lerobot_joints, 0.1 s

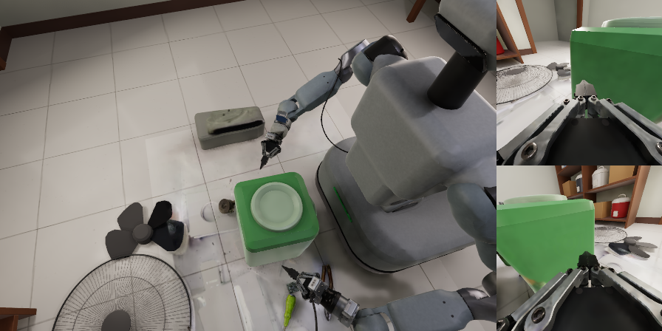R joints -102 49 32 93 35 26 -44, 317 -232 268, 67 71 -20, 72 -69 -5, 0. L joints 90 -54 -30 -94 -27 -15 49, 365 168 277, 58 -79 -20, -80 -60 5, 0. Camera 523 267 1218, -14 -48 -87, -96 29 0
{"right_j1.pos": -101.8, "right_j2.pos": 48.6, "right_j3.pos": 32.3, "right_j4.pos": 93.0, "right_j5.pos": 35.0, "right_j6.pos": 26.2, "right_j7.pos": -43.7, "right_grip.pos": 0, "left_j1.pos": 89.8, "left_j2.pos": -53.8, "left_j3.pos": -30.3, "left_j4.pos": -93.8, "left_j5.pos": -27.4, "left_j6.pos": -15.2, "left_j7.pos": 48.6, "left_grip.pos": 0}

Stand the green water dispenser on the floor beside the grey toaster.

{"right_j1.pos": -97.1, "right_j2.pos": 48.7, "right_j3.pos": 29.8, "right_j4.pos": 89.3, "right_j5.pos": 36.2, "right_j6.pos": 29.6, "right_j7.pos": -48.6, "right_grip.pos": 0, "left_j1.pos": 85.0, "left_j2.pos": -53.1, "left_j3.pos": -28.0, "left_j4.pos": -87.5, "left_j5.pos": -30.1, "left_j6.pos": -20.4, "left_j7.pos": 56.7, "left_grip.pos": 0}
